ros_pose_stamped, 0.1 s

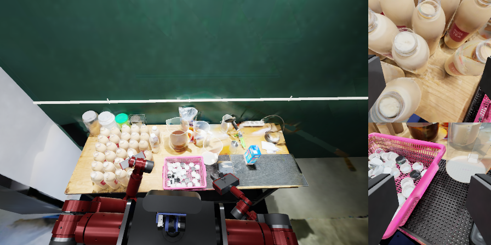R 372 -245 190, 71 48 -51, 51 -85 -9, 54. L 420 320 278, 47 28 -83, 55 -83 3, 78. Camera -64 -32 1269, 64 2 -77, 5 -100 1
right_pose: {position: {x: 0.3718, y: -0.2449, z: 0.1901}, orientation: {x: -0.844, y: -0.210, z: -0.463, w: 0.171}}
right_gripper: {position: 0.0543}
left_pose: {position: {x: 0.4198, y: 0.3203, z: 0.2783}, orientation: {x: -0.916, y: -0.281, z: -0.280, w: 0.068}}
left_gripper: {position: 0.0777}

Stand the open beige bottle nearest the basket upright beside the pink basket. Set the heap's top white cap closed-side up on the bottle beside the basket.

right_pose: {position: {x: 0.3823, y: -0.1919, z: 0.1751}, orientation: {x: -0.800, y: -0.306, z: -0.470, w: 0.213}}
right_gripper: {position: 0.0544}
left_pose: {position: {x: 0.4325, y: 0.2978, z: 0.2772}, orientation: {x: -0.894, y: -0.245, z: -0.364, w: 0.091}}
left_gripper: {position: 0.0775}
